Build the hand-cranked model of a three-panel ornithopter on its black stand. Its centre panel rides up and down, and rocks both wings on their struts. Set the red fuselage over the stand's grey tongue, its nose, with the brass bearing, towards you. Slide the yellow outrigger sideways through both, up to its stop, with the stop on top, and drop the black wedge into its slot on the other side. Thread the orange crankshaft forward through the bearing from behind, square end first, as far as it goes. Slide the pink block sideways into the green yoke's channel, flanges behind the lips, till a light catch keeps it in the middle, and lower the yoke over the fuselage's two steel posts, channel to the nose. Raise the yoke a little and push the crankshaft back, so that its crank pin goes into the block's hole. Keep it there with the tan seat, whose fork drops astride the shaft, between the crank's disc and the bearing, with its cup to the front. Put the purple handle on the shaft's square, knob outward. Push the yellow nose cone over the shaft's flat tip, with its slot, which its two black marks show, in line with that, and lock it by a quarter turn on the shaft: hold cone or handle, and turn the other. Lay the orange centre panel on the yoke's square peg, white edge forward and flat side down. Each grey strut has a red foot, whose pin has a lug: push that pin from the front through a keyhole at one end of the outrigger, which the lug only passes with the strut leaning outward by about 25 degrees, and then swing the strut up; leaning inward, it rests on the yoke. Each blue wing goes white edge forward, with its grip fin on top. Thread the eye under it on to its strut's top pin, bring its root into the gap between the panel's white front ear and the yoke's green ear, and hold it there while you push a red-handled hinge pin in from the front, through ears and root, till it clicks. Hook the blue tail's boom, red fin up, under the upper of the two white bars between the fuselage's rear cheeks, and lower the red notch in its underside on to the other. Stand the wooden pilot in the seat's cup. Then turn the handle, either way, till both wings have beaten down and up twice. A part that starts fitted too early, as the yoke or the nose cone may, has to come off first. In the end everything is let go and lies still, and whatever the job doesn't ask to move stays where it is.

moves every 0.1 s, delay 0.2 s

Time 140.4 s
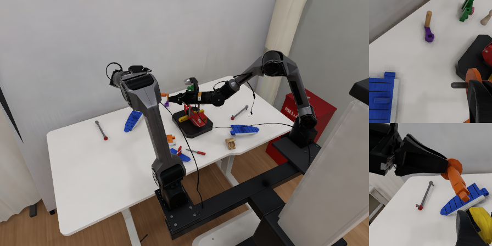C543 R479656464408527529539550577026 L456652472537570561592481467004

R509486496501500504490
R510489496
R510495496
R510498495
R510498495
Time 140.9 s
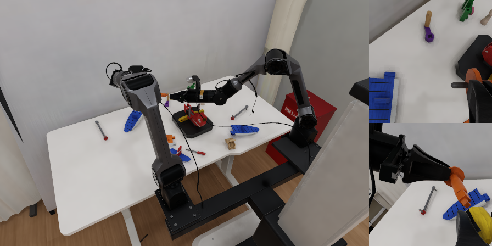C543 R481652464407523530538551578026 L456652472537570561592481467005

R510498495
R510498494
R510498494
R507498495
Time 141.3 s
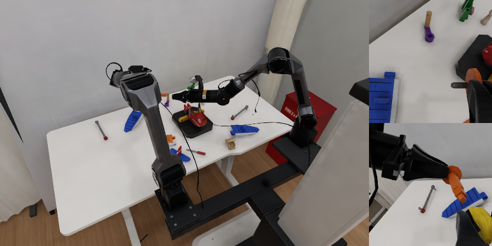C543 R485651463407523530538550578026 L456652472537570561592481467005

R504498496
R503499496
R502499496
R502500496
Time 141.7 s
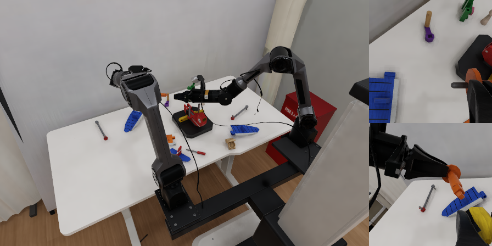C543 R486651463407523530538550578026 L456652472537570561592481467005

R501500497
R501500498
hold
hold
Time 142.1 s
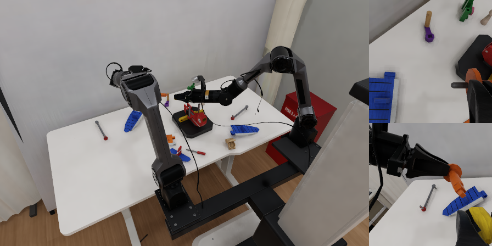C543 R486651462407523530537550578026 L456652472537570561592481467005

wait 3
R505492501 L508495502501503501496
R510485503500501499490 L514490504502506503496
R521468503501502499490 L532478508503513507496
R531458503501503498490 L548468510504519510496
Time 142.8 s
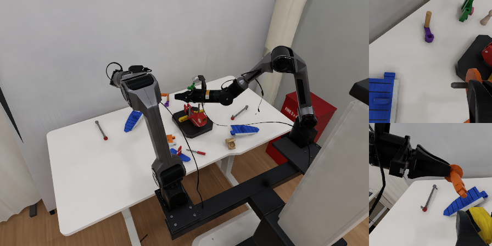C543 R488648462407522530537551578026 L457651473537570561592481465005

R540453500502503497490 L560461508504522512496
R545452498502502496490 L564459504504523512496
R547463500502502495490 L563460499504522513496
R547472503502502495490 L561461496504521514496
